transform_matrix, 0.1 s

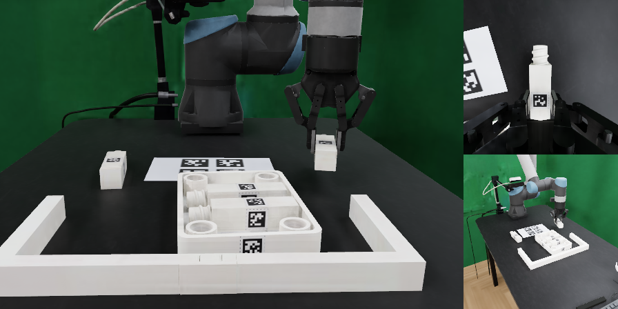R 383 149 66, 0 0 -100, 29 96 0, 28. Camera 1030 -74 232, -96 12 -27, 12 99 1
matrix: -0.958 0.288 -0.003 0.383 0.288 0.958 0.002 0.149 0.003 0.002 -1.000 0.066; gripper: 0.028

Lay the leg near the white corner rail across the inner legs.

matrix: -0.960 0.279 -0.003 0.389 0.279 0.960 0.003 0.145 0.004 0.002 -1.000 0.067; gripper: 0.000
